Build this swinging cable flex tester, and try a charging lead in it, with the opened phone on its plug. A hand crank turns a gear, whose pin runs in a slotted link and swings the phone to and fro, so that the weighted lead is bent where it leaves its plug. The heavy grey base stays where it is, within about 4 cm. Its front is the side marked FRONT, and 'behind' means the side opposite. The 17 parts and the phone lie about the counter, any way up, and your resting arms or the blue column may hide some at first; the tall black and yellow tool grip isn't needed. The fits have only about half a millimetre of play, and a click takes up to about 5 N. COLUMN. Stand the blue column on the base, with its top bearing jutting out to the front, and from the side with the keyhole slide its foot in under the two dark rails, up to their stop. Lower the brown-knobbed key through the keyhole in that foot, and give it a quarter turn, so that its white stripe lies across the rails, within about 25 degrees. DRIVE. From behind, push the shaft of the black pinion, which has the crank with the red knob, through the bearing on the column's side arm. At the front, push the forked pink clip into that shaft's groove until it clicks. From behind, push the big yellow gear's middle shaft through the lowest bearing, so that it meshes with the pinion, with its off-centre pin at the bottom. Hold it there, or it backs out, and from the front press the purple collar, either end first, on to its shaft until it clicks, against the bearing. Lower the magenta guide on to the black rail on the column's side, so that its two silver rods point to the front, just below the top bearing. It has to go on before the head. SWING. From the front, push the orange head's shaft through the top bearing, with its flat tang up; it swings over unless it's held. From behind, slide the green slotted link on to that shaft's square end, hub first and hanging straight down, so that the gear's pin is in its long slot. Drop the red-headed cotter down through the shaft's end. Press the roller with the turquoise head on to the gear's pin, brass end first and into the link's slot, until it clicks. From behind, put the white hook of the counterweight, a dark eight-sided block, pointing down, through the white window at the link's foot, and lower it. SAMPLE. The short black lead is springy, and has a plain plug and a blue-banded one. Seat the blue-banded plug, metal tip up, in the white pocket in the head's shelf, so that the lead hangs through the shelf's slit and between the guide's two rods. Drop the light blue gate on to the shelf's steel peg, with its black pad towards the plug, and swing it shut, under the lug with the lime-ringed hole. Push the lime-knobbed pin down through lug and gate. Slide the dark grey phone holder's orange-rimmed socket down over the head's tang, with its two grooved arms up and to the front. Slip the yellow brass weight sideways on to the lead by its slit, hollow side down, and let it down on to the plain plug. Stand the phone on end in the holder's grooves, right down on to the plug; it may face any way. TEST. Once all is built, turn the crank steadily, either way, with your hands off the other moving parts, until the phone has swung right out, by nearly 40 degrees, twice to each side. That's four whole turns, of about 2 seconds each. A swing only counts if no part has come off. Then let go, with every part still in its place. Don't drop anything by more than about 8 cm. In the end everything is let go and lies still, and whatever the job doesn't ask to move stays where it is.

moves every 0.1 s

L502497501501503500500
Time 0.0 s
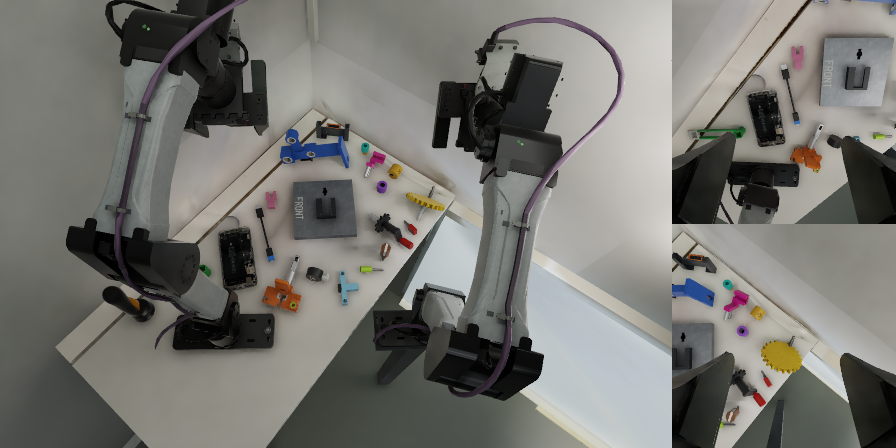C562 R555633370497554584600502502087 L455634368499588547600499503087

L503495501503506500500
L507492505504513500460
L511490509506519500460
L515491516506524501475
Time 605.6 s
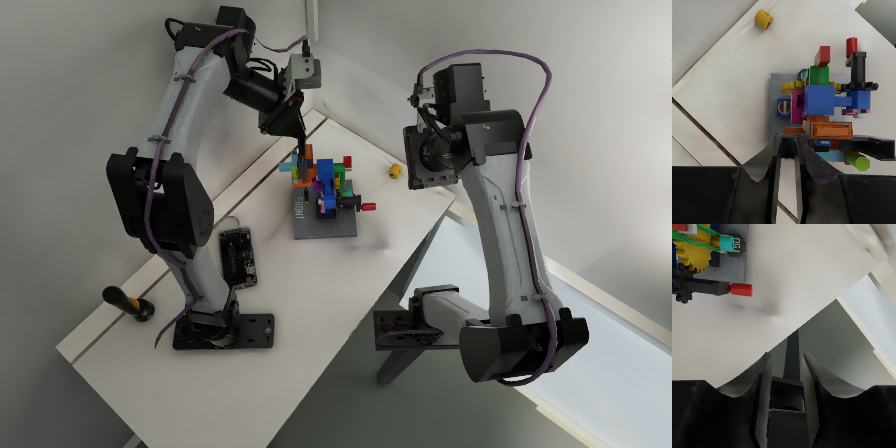C562 R536650352485586550598506519025 L485650380578563505507500400011

L499503501
L499503501
L499502501
L499502501
L499502500
L499502501
L499502501
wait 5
L500500500500500500514
L500498499500500500514
L500498499500500500512
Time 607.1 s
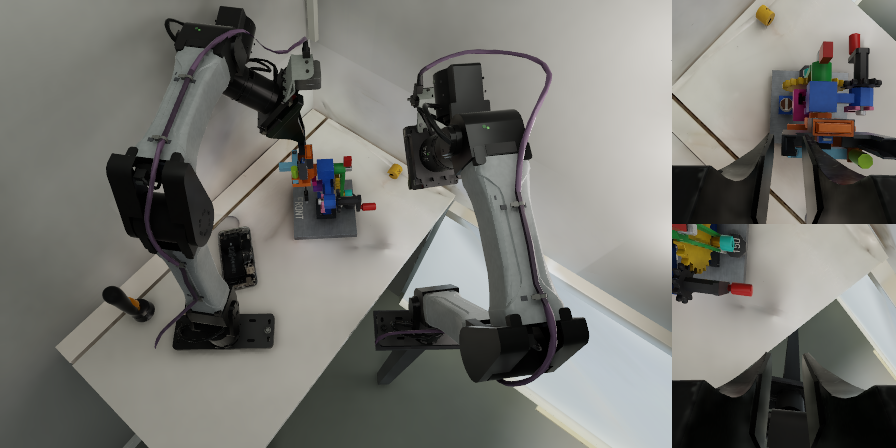C562 R536650352485586550598506519025 L485650380576564506507500400023

L502497498
L503496497
L504496497
L504496497
L504496497
L504496498
L504496498
L504496498
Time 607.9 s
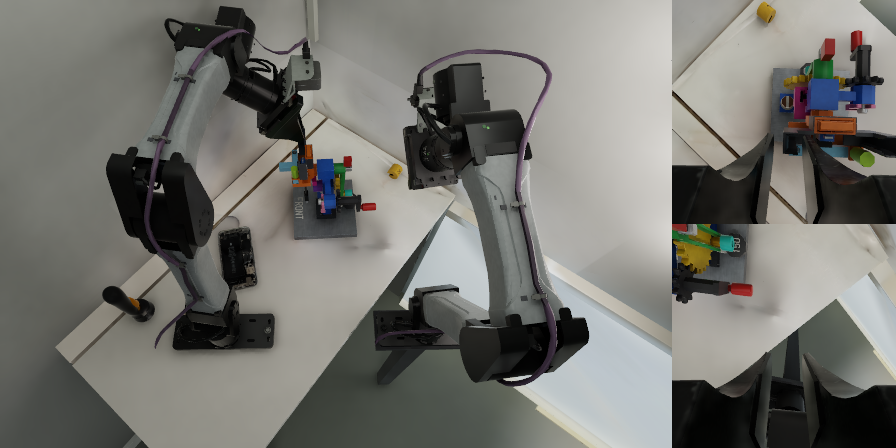C562 R536650352485586550598506519025 L484651380576565506507501400023

L503496498
L503496499
L502497499
L501497500
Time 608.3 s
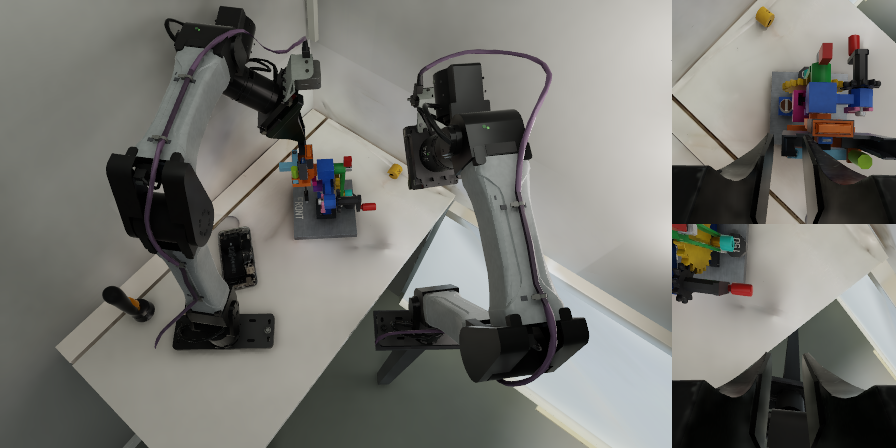C562 R536650352485586550598506519025 L485650380577563506507500400023

L500498500
hold
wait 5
R500500503501503500500 L500496500
R500500506503505501500 L500493499
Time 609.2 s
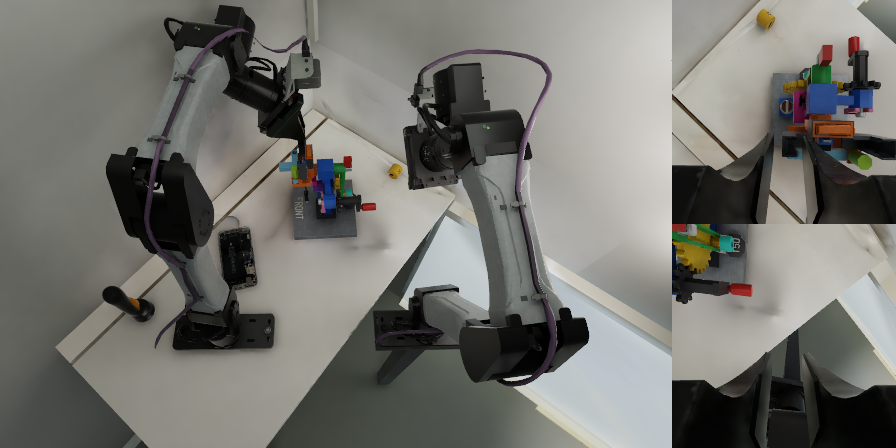C562 R536650352486585550598506518025 L485649381578563506507501400023

R501503514507512502515 L499486498499499500500
R502507521510517503515 L498482495498498501500
R503517527511521504509 L491482491498493503500
R504523533512524505500 L485487488499489504500
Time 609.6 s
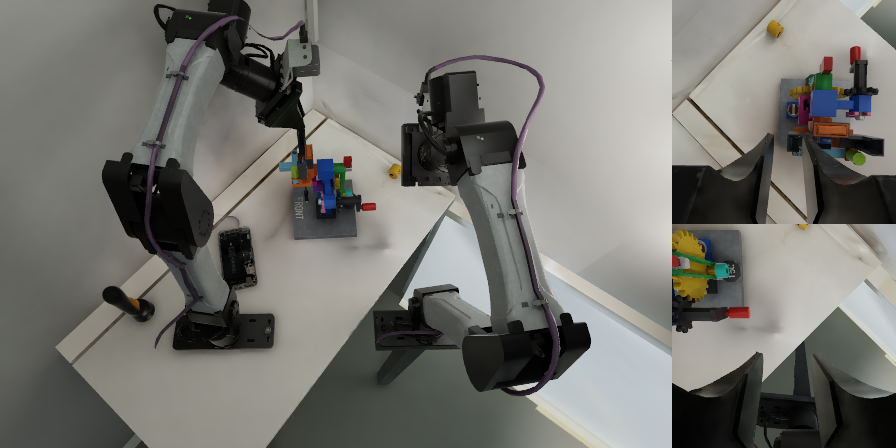C562 R536653357491581558600508504039 L485642380578562510509505401023

R504528538514524506500 L476491484500484507500
R503529541516524506500 L468493483503480509500
R503518535514519505500 L471499491502482508500
R503516536515518506500 L470503496503481509500
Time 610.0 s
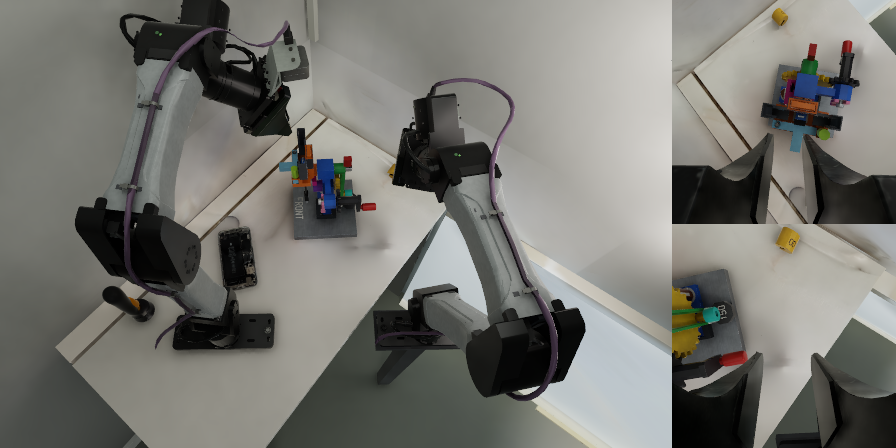C562 R536663365500576565598512485039 L479635372574564523523509403023

R503518538516518506500 L468506500504479509500
R502522531513515505500 L471510501503481509500
R502525531513515506500 L468504499506480509500
R502526535514516507500 L465502498507478509500
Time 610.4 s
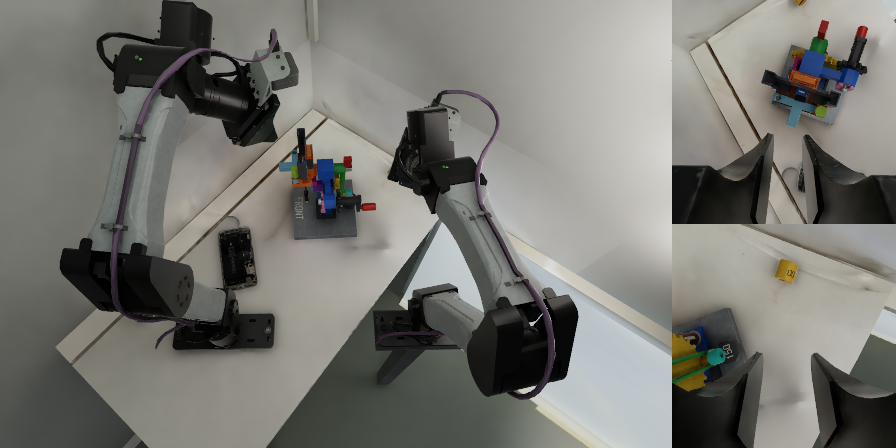C562 R537670372506569572594520473039 L472635367565566536537514408023

R502522530512513506500 L468505501505481508500
R502524531512514506500 L465504499506479508500
R502523534515515507500 L462505498507477508500
R503530535515516508500 L456507494507474509500
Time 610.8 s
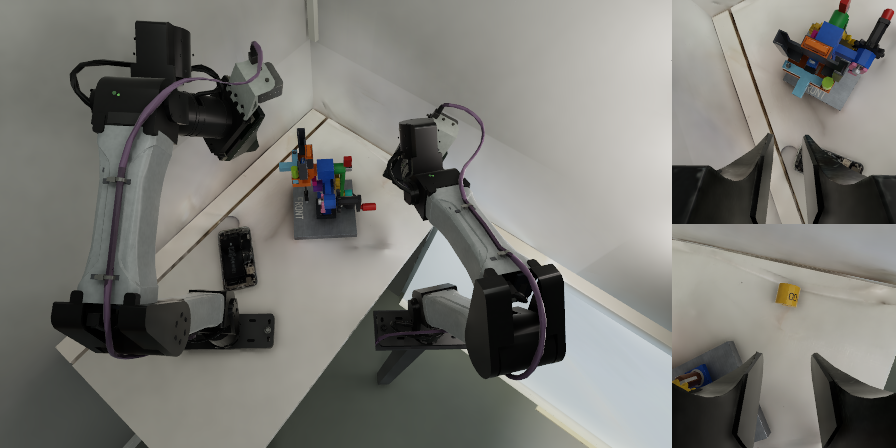C562 R537680379512563577589528463039 L464634362554567551552520417023

R503532534515516508500 L453503492509472509500
R503526534517516509500 L452502493510471509500
R503521534519516509500 L452504493509471508500
R503513529517514508500 L452504494508471508500
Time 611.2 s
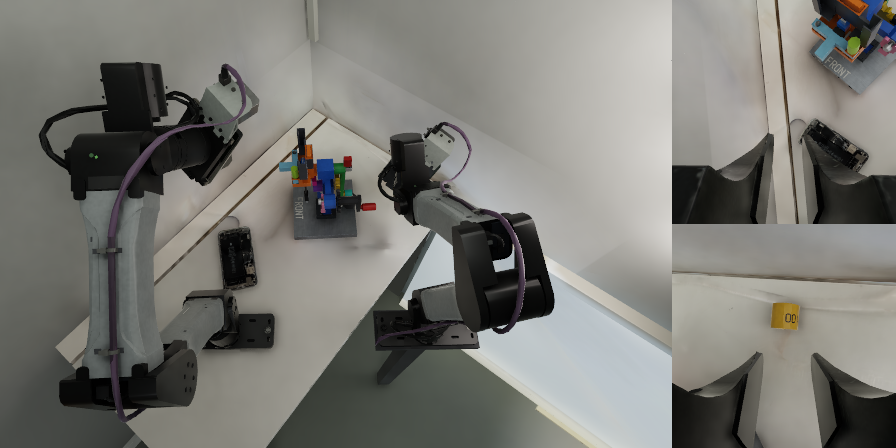C562 R537692387518558580581537454039 L452633354536564568569530434023

R503508524515511506500 L451503494508471508500
R502499517512508504500 L452503493509471508500
R502498510509505503500 L452503492509471508500
R502500504505503501500 L452503492510471507500
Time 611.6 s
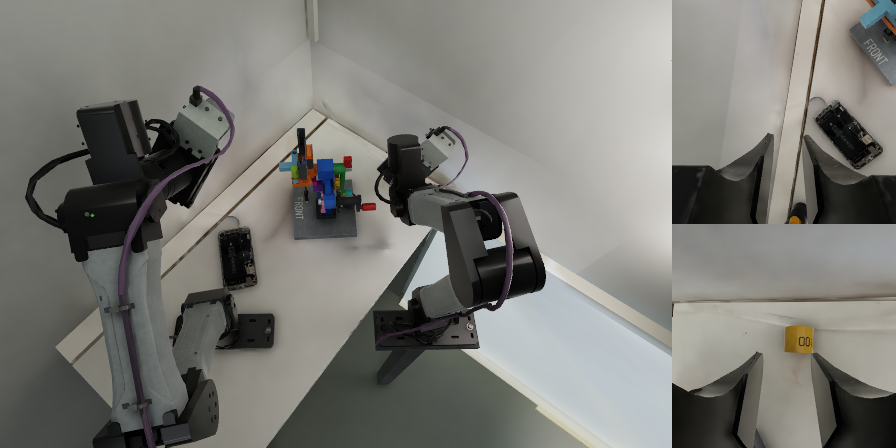C562 R537692392521550584576546454039 L441633346515559580581539457023

R502505500502502500500 L452500492510471507500
R503507498 L453501493510472507500
R502509497 L455499493510473507500
R502508497 L457498492511473507500
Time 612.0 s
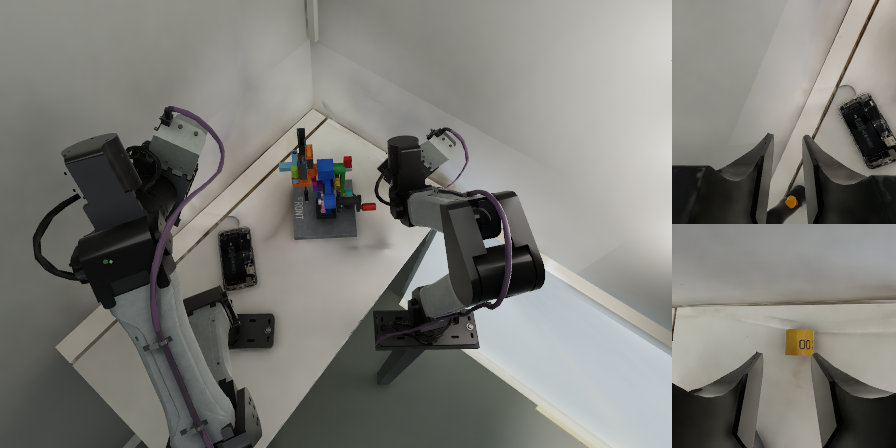C562 R537692392522549584575547453039 L431634340491552585588544483023

R501505498 L458496492512474507500
L467496498509481506500
L469494498509482506500
L474494501509485506500
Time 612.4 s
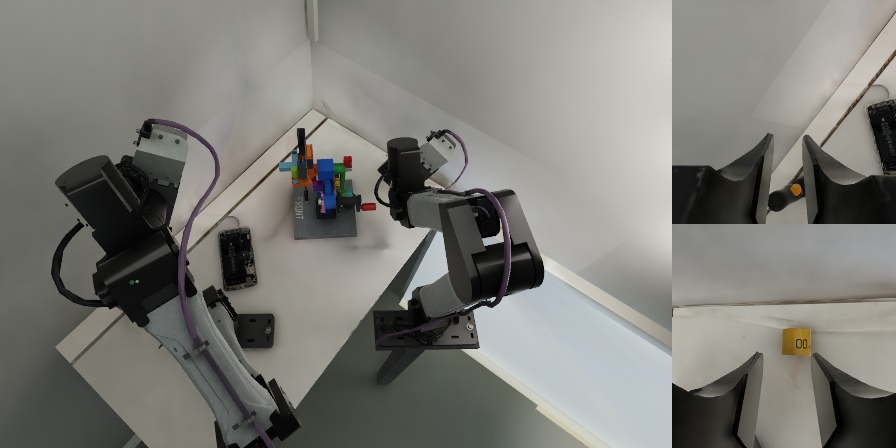C562 R538693392523549584575547453039 L423634336472545585588548504023

L474495498509484506500
L474493498509484506500
L472492498508483506500
L473493498508484505500
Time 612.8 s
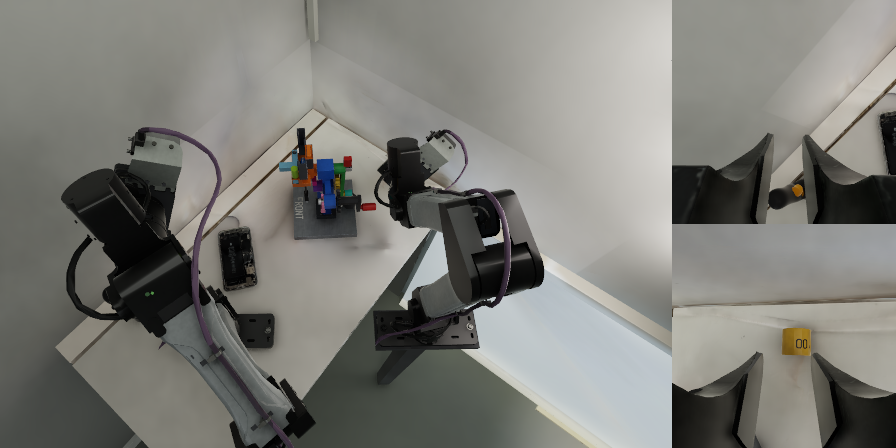C562 R538693392523549584575547453039 L421634334463540584586549515024

L474493498507484505500
L475493498507485505500
L477493499507486505500
L477493498507486506500
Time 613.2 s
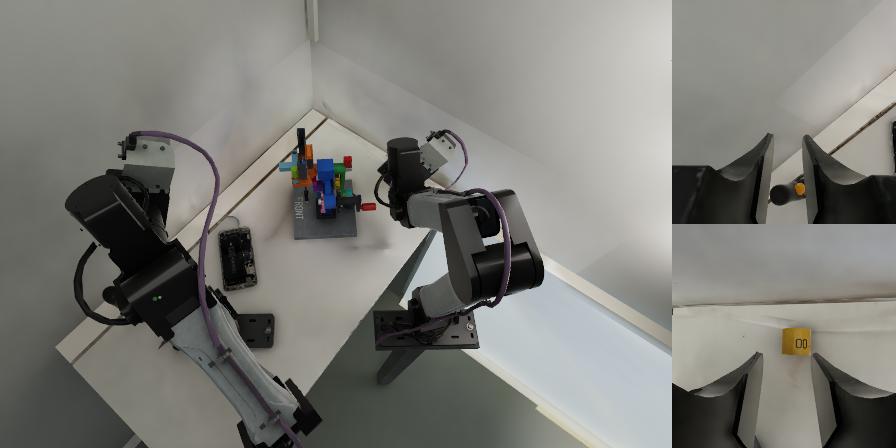C562 R538693392523549584575547453039 L418634332455536582584549525024

L479492499506488505500
L481492500505490505500
L483492502504492504500
L484494502504492504500
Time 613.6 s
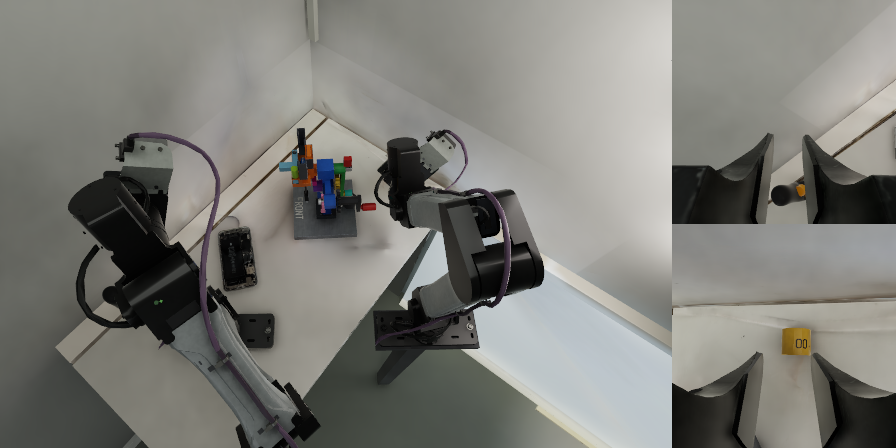C562 R538693392523549584575547453039 L417634332452534581583549528024

L484494502503492504500
L484494501503492504500
L487494501503494504500
L490494502503496503500
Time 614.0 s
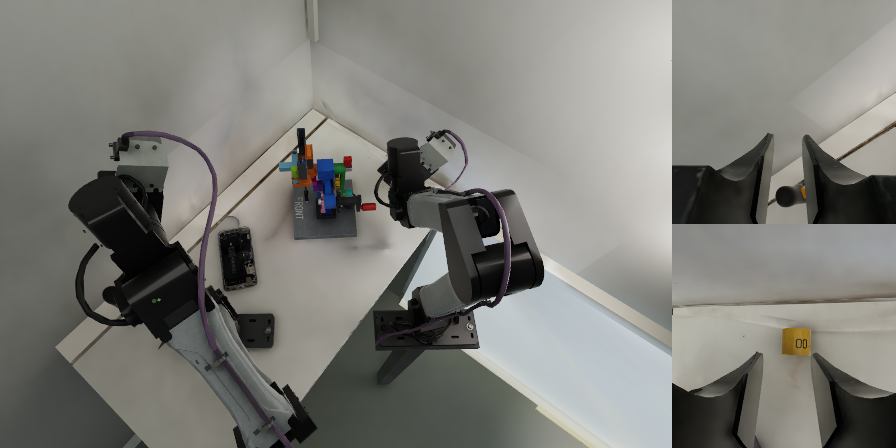C562 R538693392523549584575547453039 L414633332448532579580550533024

L494495502502498502500
L497496501
hold
hold
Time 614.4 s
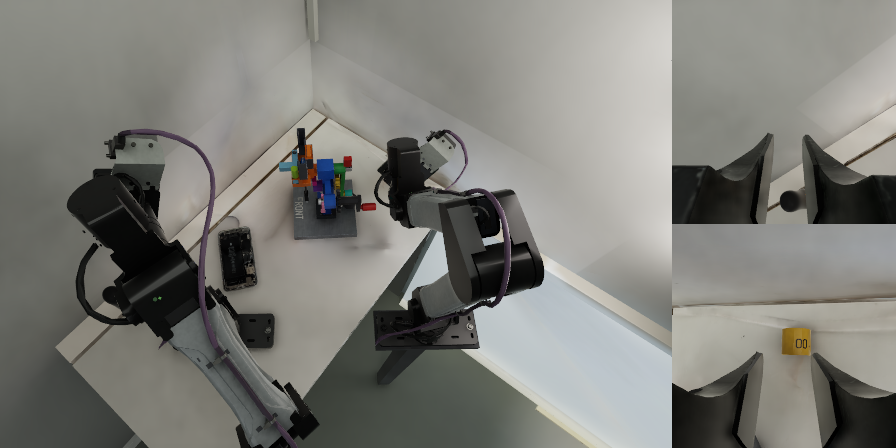C562 R538693392523549584575547453039 L413632332446529579579551535024

hold
hold
hold
hold
L501501500
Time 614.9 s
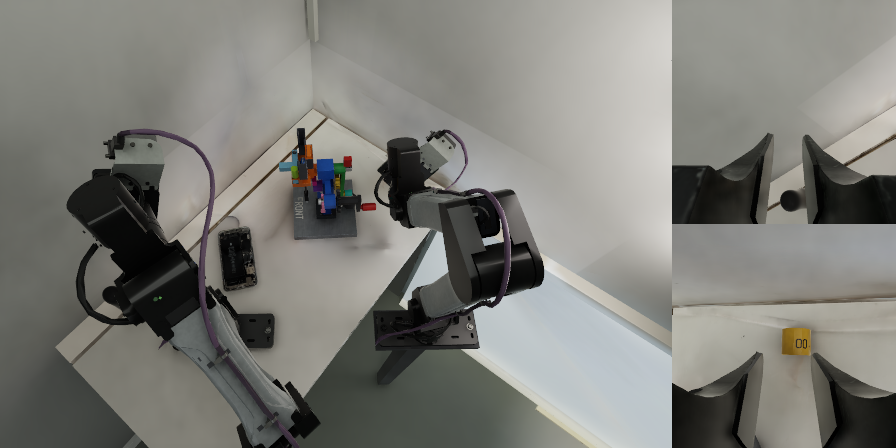C562 R538693392523549584575547453039 L412632332445529578578551536024

L501501500
L502501501
L504501502
L503501502
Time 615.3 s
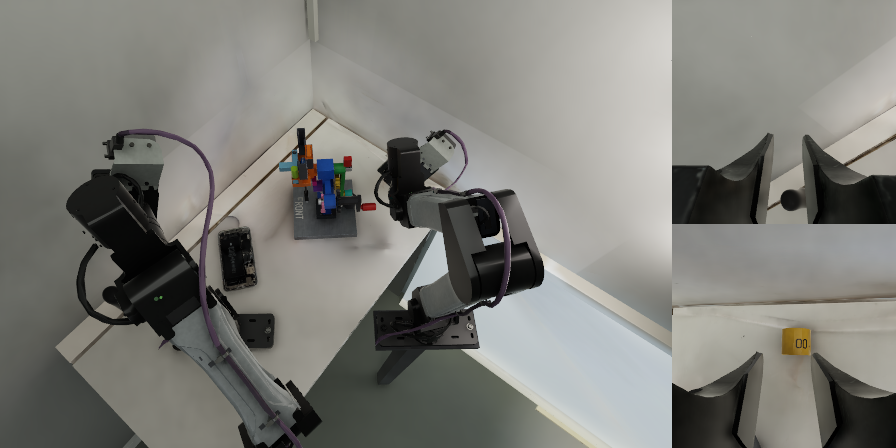C562 R538693392523549584575547453039 L412632332445529578578551536024

hold
hold
hold
L499501498
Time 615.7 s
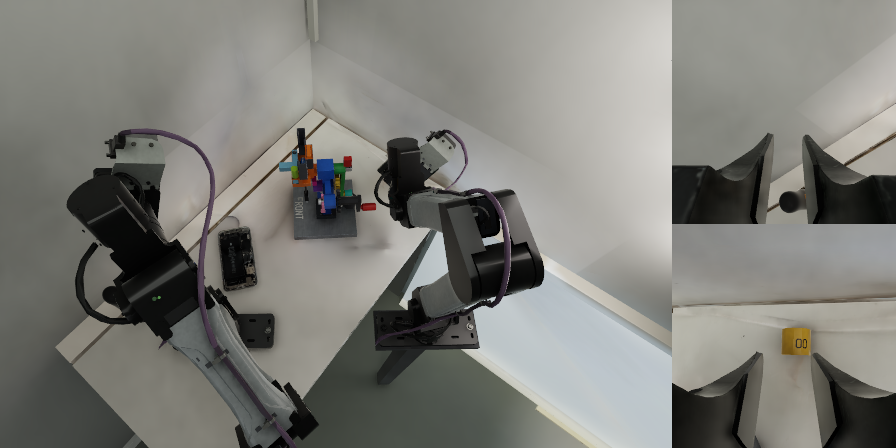C562 R538693392523549584575546453039 L413632333446529579579551535024

L499501498
L499501498
R500503502
R500506504500501500500 L499501498
R501511508
R501510511501502500500
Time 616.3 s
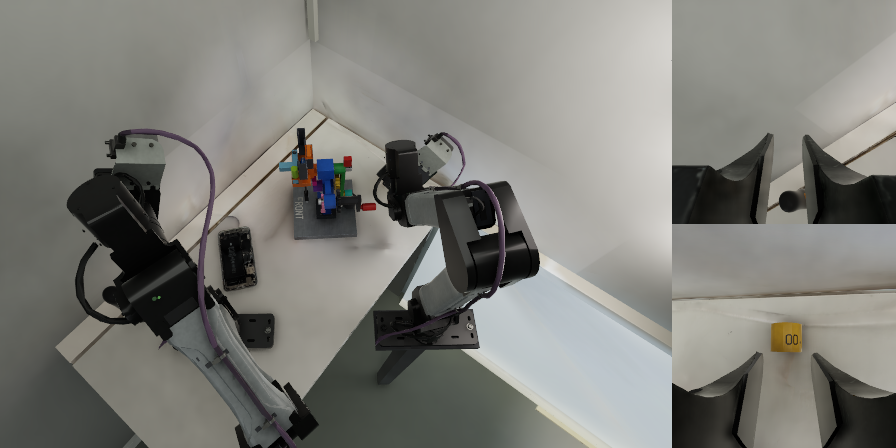C562 R538698392523553582576543451039 L413632333446530579579551534024

R501503513504502501500
R502498515505503501500
R503493517507503501500
R504493517507502500500
